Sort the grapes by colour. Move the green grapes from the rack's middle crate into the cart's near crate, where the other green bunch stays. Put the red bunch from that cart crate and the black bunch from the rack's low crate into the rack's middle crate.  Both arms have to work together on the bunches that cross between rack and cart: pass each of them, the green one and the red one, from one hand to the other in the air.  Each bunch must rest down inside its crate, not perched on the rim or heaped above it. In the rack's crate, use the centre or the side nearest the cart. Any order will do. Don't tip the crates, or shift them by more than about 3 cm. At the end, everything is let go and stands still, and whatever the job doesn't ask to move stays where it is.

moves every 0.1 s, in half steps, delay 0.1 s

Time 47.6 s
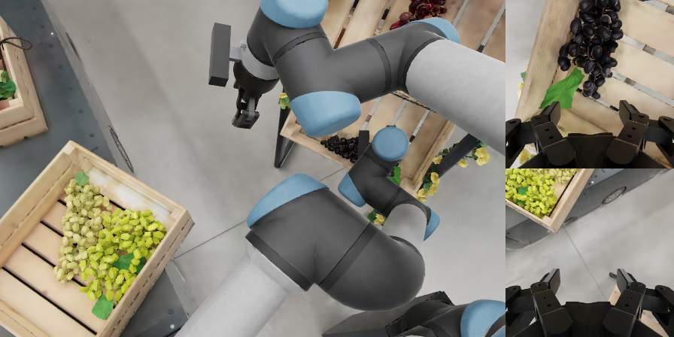C566 R494660353473596511502489599068 L600760377532589534505463593070

L529572532
L540600545
L548622553
L547620552
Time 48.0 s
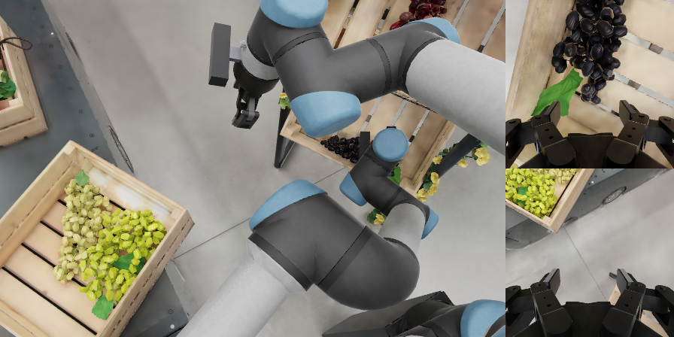C566 R494660353473596511502489599068 L603768381532588534505463593070

L541612546
L532590535
L523570526
L516546516
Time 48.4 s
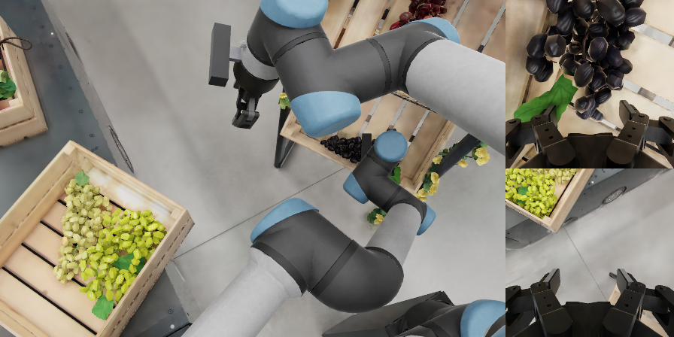C566 R494660353473596511502489599068 L608781386532588534505462593070

L510528510
L505514503500498500460
L502506501500498500460
L501502498500498500460
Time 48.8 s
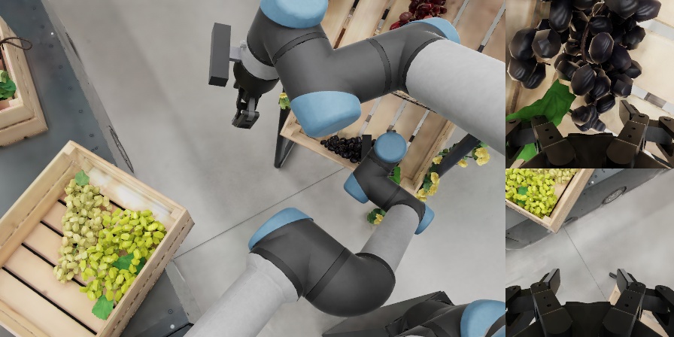C566 R494660353473596511502489599068 L609785388532588534504462593070

hold
L501500498500500500460
L501500498500500500460
L501500498500500500460
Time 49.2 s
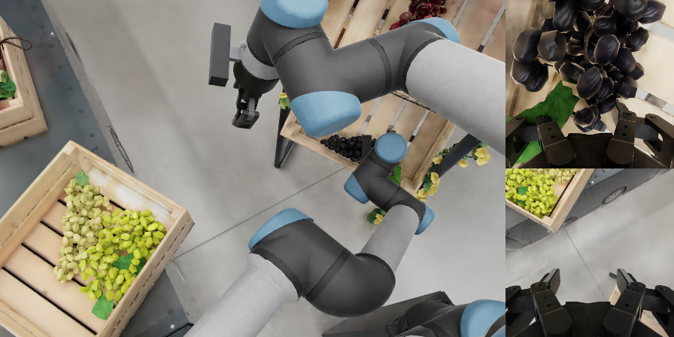C566 R494660353473596511502489599068 L609786388531588535504462593051

L501500498500500500460
L500500500500500500460
L502486501500500500460
L502474504
